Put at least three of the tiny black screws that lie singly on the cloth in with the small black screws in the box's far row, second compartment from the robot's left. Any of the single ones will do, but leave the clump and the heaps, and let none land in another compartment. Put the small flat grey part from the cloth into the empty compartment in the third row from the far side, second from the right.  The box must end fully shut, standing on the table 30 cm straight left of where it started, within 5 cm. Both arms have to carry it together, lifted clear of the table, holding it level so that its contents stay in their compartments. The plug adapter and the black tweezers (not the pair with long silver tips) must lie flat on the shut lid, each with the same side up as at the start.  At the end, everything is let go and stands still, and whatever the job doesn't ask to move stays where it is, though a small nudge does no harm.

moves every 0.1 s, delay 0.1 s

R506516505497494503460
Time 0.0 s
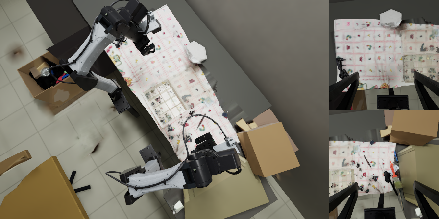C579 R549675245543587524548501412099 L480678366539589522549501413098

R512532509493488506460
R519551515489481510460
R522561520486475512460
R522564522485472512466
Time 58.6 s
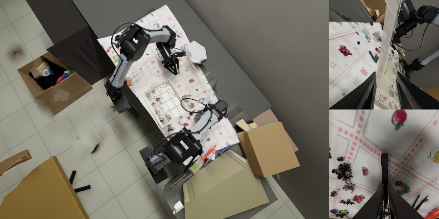C579 R550746280494600496586503449009 L515722345549526417448433448037

R508453506504500495500 L474463490529507463500
R509456506505501494500 L467470486530506465500
R508462506505501494500 L462476483531505468500
R506471504504501495500 L458494484531501474500
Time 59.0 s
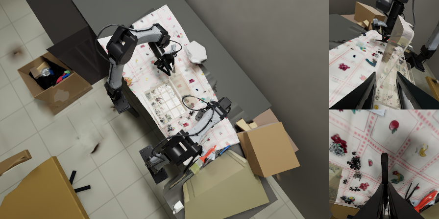C579 R551738281495600497586503449009 L507715341554528421429465439037

R506477503503500495500 L457511487529497479500
R505481503503500495500 L459527491523493487500
R505482503503500495500 L463536493519491492500
R505483503503501495500 L466540493515490495500
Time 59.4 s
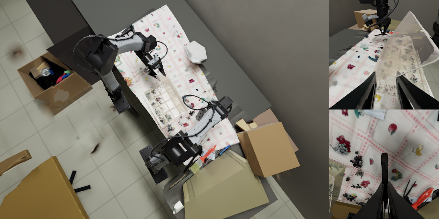C579 R551737281495600497586503449009 L494722336566535434429501429037

R505483503503501495500 L468540492512489497500
R505483503503501495500 L475534493509490500500
R504485502503500496500 L482527496506491502500
R503491501502500497500 L488515504503494502500
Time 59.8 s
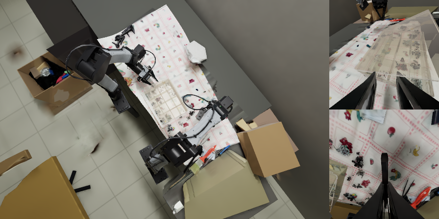C579 R552733282499600500586501449009 L485735333574540446437513423037

R501497500 L490508509501496503500
L490504518501494504500
L489502524502491507500
L493500525498483517500
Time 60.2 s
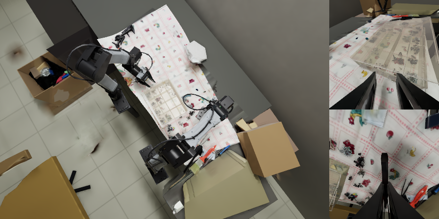C579 R552732282499600501586501449009 L481738335575542449442505418037

L496499521492477526500
L498499516484470534500
L497504510477466540500
L497507507473463543500
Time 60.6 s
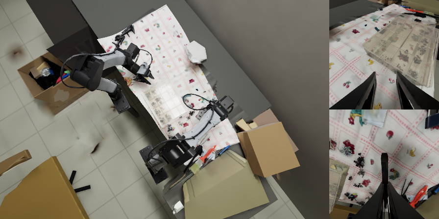C579 R552732282499600501586501449009 L480738338570560460467478408037

L498507509474461543500
L500503513476460543500
L500500514478460542500
L500500514482464537500
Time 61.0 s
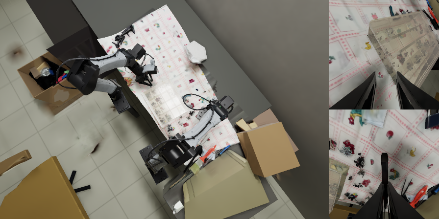C579 R552732282499600501586501449009 L480739337554575461507450414037

L500501514485469532500
L500500513492478521500
L501498513499487511500
L501496511502493505500
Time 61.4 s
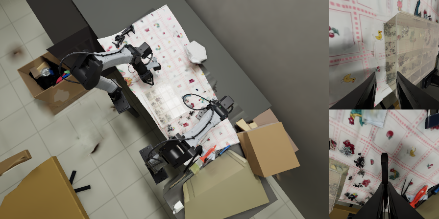C579 R552732282499600501586501449009 L479741338542582461541444428037

L502495510503496503500
L503495509504498502500
L503495509504499501500
L502496507504499500500
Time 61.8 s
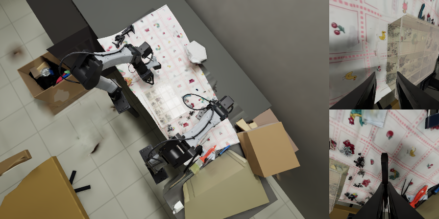C579 R552732282499600501586501449009 L480740340542583463544446428037

L500498504
L500498503
L500498502
L501497502
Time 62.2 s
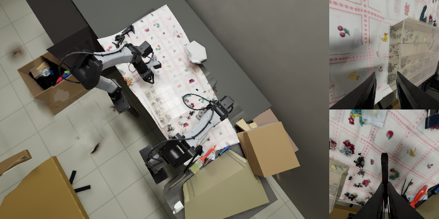C579 R552732282499600501586501449009 L480740341541584464545447428037

L501498501
hold
hold
hold
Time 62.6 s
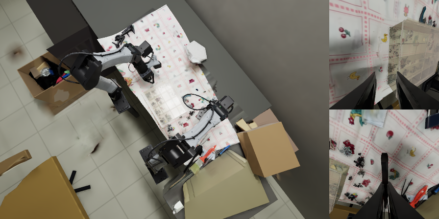C579 R552732282499600501586501449009 L480740341542584465544448427037

hold
R492494504
R483487510499501501500
R464488523
R448488540502502498500
R437490547503504497500
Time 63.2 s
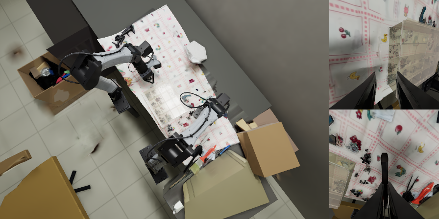C579 R543730287497600499587502450009 L480740341542584465544448427037

R432495543502507499500
R433498541501509500500
R434499542501509500500
R434499543501509500500
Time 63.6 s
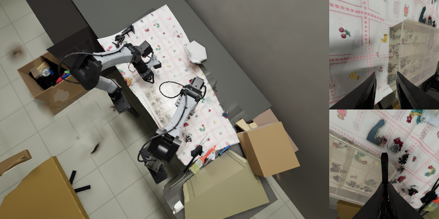C579 R516729303498600499586501449009 L480740341542584465544448427037

R435499546501510500500
R446506542501509500500
R455515534499509501500
R475522521499508501500
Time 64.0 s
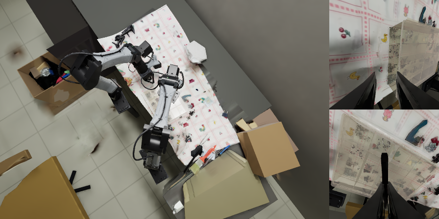C579 R500730313499600500584501446009 L480740341542584465544448427037

R489523513500506501500
R496520508500504500500
R496520500497502501500
R496518499497501501500
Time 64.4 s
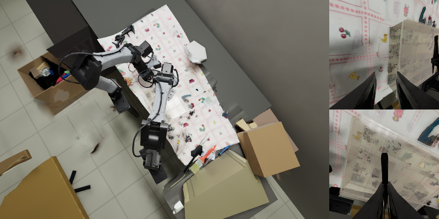C579 R498733316499600502581502442009 L480740341542584465544448427037

R496516500497500501500
R496514500
R496513500
R496513500
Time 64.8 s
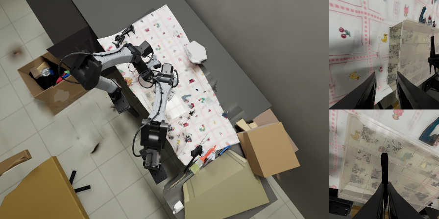C579 R498734316499600501581502442009 L480740341542584465544448427037

R496513500
R496510499
R496506500
R497502501
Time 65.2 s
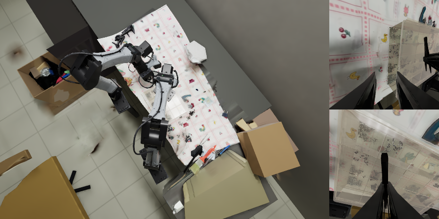C579 R497737316499600499581500442009 L480740341542584465544448427037

hold
hold
hold
R500499500500500500532
